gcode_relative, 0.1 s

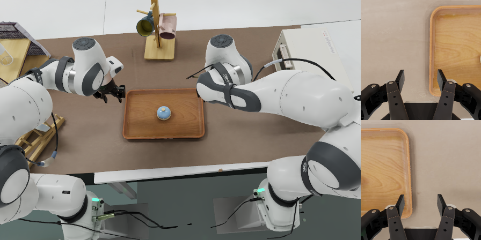R 367 -168 130, 0 0 -100, -7 -100 0, 60. L 398 255 127, 0 -1 -100, -7 -100 0, 60. Camera -183 -15 1042, 45 -1 -89, -7 -100 -2

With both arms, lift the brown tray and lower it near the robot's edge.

T1 G91 G1 X0.6 Y-0.1 Z0.2 A0.0 B0.0 C0.0 S59.8
T2 G91 G1 X0.0 Y0.0 Z0.0 A0.0 B0.0 C0.0 S59.6
